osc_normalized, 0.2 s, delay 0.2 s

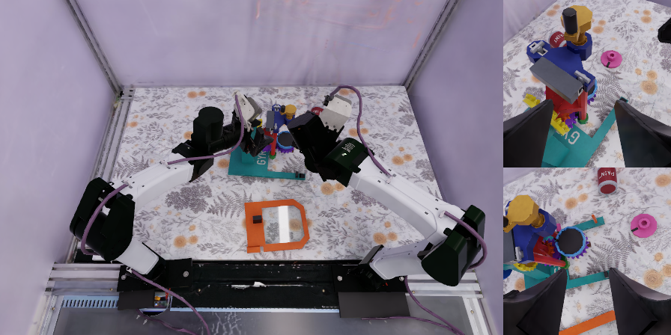R 317 -130 271, 87 -15 -47, -29 -93 -24, 44. L 357 -5 246, 54 -82 -18, -84 -55 -3, 60. Camera -194 15 965, 51 2 -86, 1 -100 -1

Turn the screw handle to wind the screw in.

[0.024, -0.003, 0.061, -0.058, 0.051, 0.186, -0.04, -0.048, 0.045, -0.138, -0.006, -0.006, 0.157, -0.17]
